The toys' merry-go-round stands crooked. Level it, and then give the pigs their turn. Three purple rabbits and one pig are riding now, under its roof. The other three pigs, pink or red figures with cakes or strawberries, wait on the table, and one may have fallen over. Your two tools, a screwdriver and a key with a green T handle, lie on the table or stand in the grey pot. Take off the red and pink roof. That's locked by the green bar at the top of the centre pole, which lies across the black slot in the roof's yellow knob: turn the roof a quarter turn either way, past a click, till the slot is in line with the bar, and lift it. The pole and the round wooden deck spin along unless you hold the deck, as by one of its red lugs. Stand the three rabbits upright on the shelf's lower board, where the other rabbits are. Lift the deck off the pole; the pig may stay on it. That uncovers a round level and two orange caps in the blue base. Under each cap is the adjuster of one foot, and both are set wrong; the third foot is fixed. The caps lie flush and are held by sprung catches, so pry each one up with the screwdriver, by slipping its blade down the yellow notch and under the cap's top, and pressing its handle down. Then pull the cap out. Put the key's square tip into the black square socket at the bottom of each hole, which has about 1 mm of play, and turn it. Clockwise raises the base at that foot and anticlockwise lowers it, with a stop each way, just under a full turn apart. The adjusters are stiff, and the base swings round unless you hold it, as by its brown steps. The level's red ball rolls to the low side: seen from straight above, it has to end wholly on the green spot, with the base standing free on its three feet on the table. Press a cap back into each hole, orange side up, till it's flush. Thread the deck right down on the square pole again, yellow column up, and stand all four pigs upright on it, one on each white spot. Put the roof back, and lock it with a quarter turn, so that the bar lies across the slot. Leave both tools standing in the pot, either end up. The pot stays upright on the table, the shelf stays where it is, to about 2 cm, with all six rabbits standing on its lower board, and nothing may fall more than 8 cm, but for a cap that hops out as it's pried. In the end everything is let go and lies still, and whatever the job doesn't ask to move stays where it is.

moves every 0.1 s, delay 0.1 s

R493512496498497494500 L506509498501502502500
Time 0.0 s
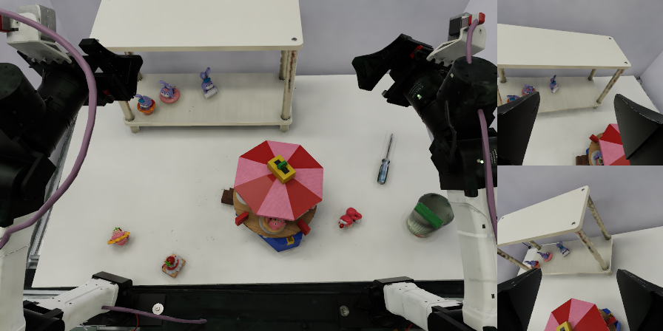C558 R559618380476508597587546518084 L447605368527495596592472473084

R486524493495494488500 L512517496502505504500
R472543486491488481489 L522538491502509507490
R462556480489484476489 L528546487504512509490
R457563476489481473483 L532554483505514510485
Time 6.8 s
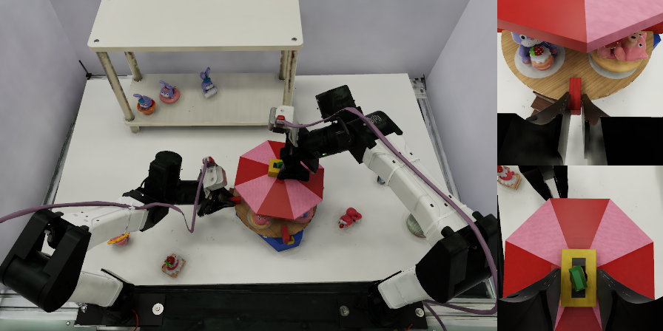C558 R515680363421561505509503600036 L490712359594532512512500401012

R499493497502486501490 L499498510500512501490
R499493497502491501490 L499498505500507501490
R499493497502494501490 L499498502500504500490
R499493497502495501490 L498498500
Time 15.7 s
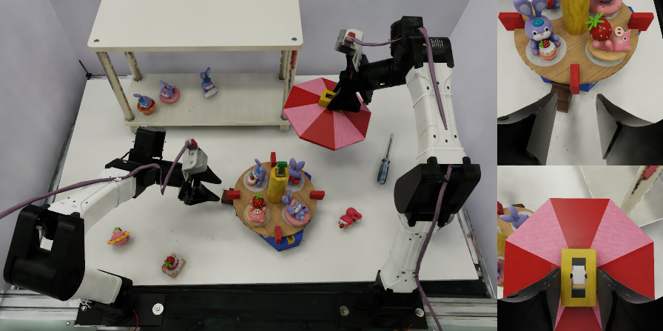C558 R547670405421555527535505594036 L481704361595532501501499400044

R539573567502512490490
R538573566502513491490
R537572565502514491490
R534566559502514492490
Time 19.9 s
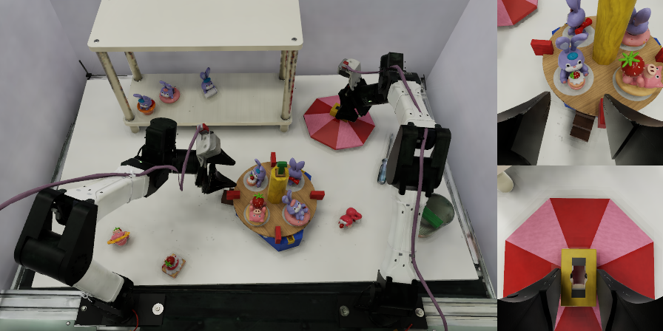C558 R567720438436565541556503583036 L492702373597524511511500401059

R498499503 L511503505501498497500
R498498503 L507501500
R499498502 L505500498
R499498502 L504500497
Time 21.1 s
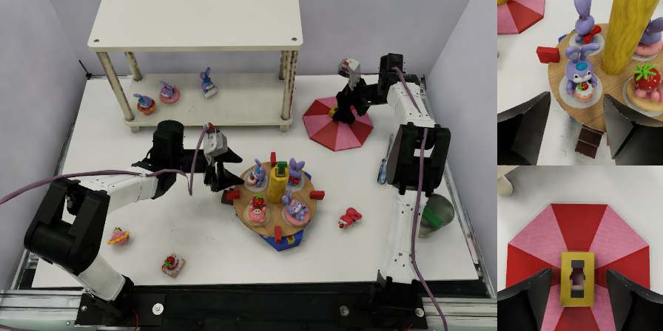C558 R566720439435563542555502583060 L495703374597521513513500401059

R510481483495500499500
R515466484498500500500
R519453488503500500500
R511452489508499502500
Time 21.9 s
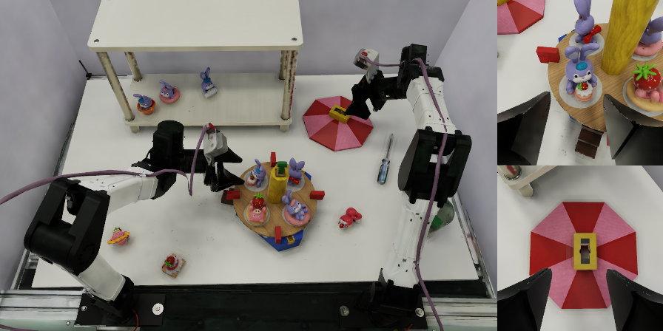C558 R571703429433559546557500582064 L495703374597521513513500401059

R476490469509500512500
R474489466510500512500
R473488464511500512500
R471488462512500512500
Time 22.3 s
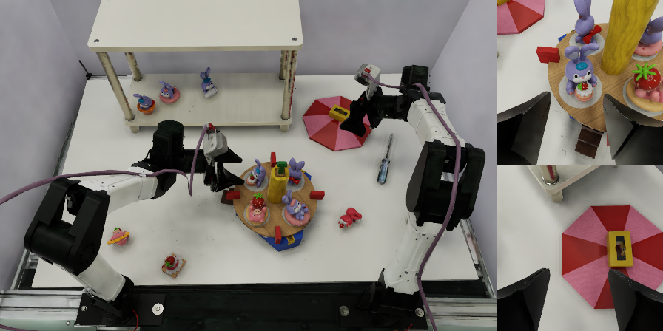C558 R565702415429549550558502581065 L495703374597521513513500401059

R469490459512500513500
R469490455511500513505
R469489453511500514505
R470485453512501514500
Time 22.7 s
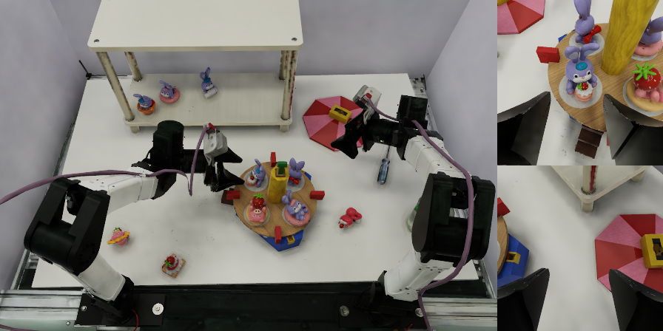C558 R556699398425537554559501581069 L495703374597521513513500401059

R471484452512501515500
R470486456512502514500
R470489460511503514500
R469498467508503512500
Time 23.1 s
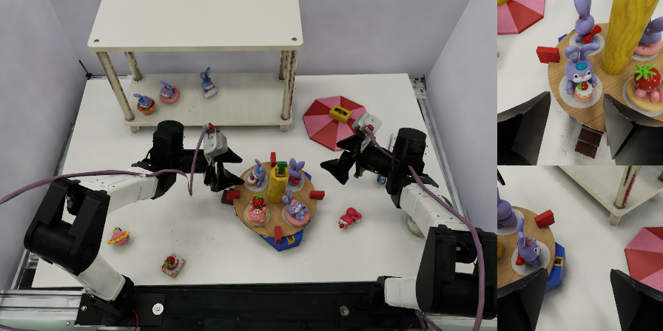C558 R547695381421520558559499581069 L495703374597521513513500401059

R471505474505504510500
R478511483502504506500
R484515488499503504500
R493512496499504502500
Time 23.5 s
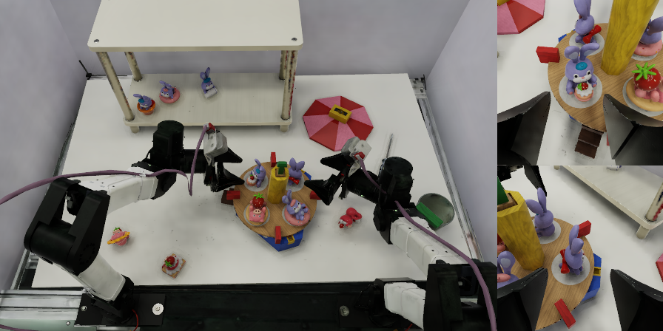C558 R537696371418512555556501583069 L495703374597521513513500401059

R499510501498505501500
R502508504499505501500
R502507504499504500500
R502508503499504500500
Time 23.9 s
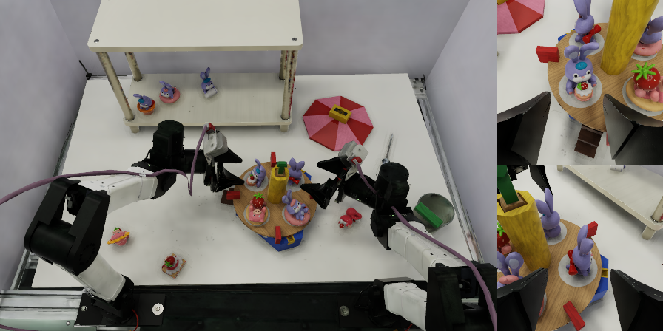C558 R537696370418511556557501582069 L495703374597521513513500401059

R502510503498504500500
R501509502498503500500
R500507502
R500504502
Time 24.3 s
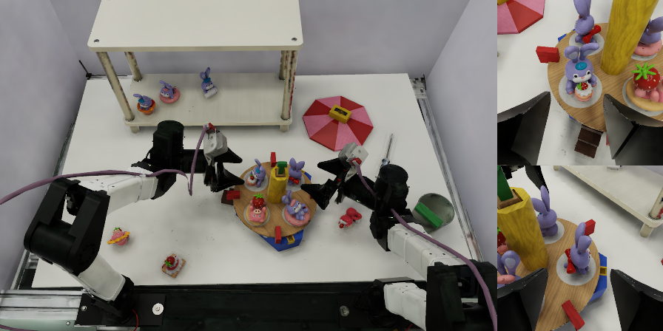C558 R537698371420512558559502581069 L495703374597521513513500401059

R500502501
hold
hold
hold
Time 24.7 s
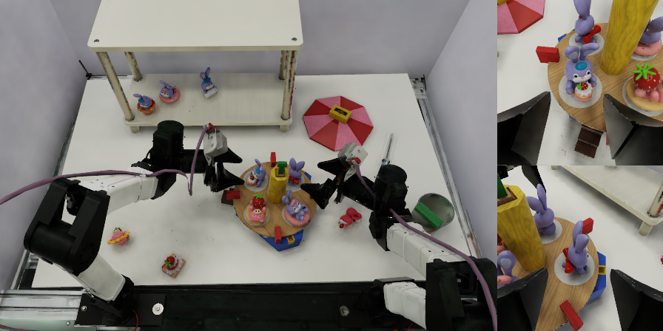C558 R537699371420512559559502580069 L495703374597521513513500401059

R493503503501495500500
R486506507503490501500
R480512513502489501500
R476510517503489501500
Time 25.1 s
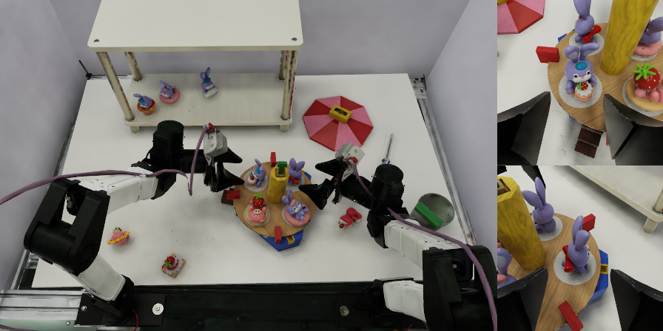C558 R535705372418515555556506582069 L495703374597521513513500401059

R474498519505492501500
R473490521507494501500
R478487516506496501500
R483489514505498501500
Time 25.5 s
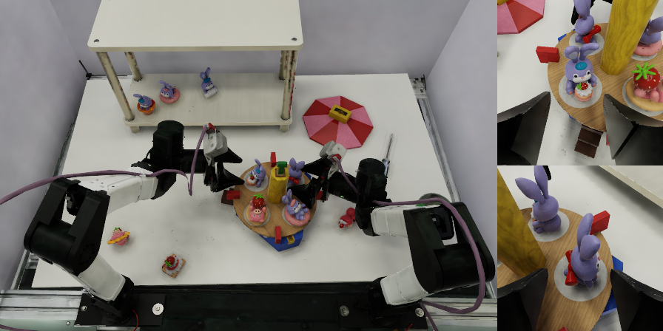C558 R527709376413515548549506587069 L495703374597521513513500401059

R491491511503500501500
R495491509503500501500
R498490509503500501500
R498489508503500501500
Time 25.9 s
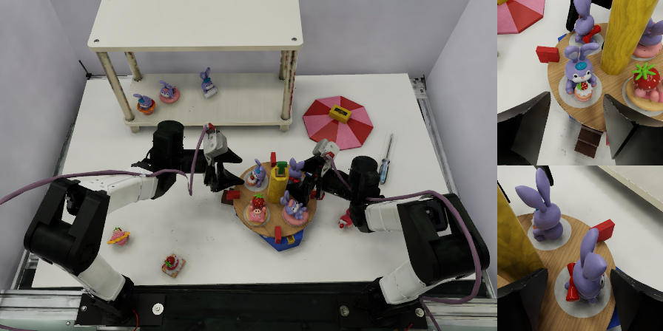C558 R525709376413515547549506587069 L495703374597521513513500401059

R498489508503500501500
R499490508503500501500
R499492506503500501460
R500496503502500500460
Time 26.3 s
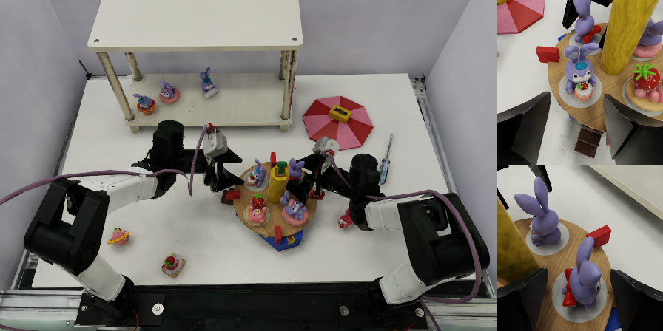C558 R525707378413513548549505587059 L495703374597521513513500401059

R500499501500500500460
R500501500500500500480
R501502499499500499484
R501503499499500499485
